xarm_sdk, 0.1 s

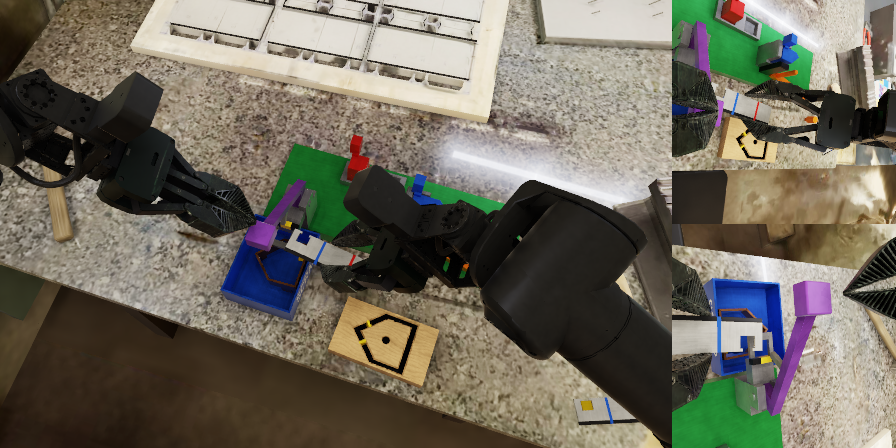R 421 119 133, 9 65 -76, 99 -14 0, 36. L 400 222 229, 9 -73 -67, -99 -13 0, 0. Camera 168 42 796, 41 12 -90, 27 -96 0
right.set_servo_cartesian([421.1, 118.9, 133.3, -179.9, -40.9, 82.0])
right.set_gripper_position(320)
left.set_servo_cartesian([400.3, 222.1, 229.0, 179.6, -47.6, -82.4])
left.set_gripper_position(0)

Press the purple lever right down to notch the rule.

right.set_servo_cartesian([420.7, 87.1, 140.5, -173.8, -48.6, 68.2])
right.set_gripper_position(0)
left.set_servo_cartesian([400.2, 222.1, 229.0, 179.8, -47.7, -82.5])
